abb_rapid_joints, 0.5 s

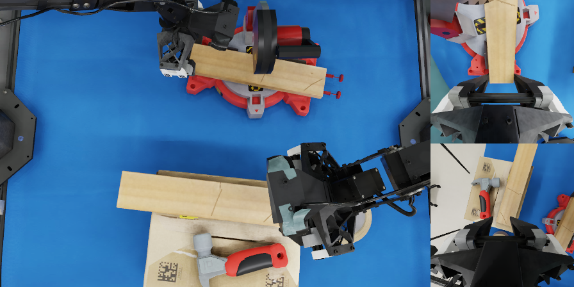R joints 20 -11 27 0 42 18, -144 -102 195, -15 44 -89, 98 19 -7, 44. L joints 28 20 14 -18 43 50, 171 51 58, -5 -27 -96, -98 19 0, 60. Camera -178 7 784, 23 0 -97, 2 -100 1
T_ROB_R: MoveAbsJ [19.7,-10.7,27.2,-0.1,42.2,18.1], vmax, fine, tool0;
T_ROB_R: g_MoveTo 44.2;
T_ROB_L: MoveAbsJ [28.0,19.9,14.4,-17.9,43.2,50.3], vmax, fine, tool0;
T_ROB_L: g_MoveTo 60.5;

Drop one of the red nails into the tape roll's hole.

T_ROB_R: MoveAbsJ [8.4,-23.7,40.6,6.5,40.8,8.0], vmax, fine, tool0;
T_ROB_R: g_MoveTo 32.4;
T_ROB_L: g_MoveTo 45.0;
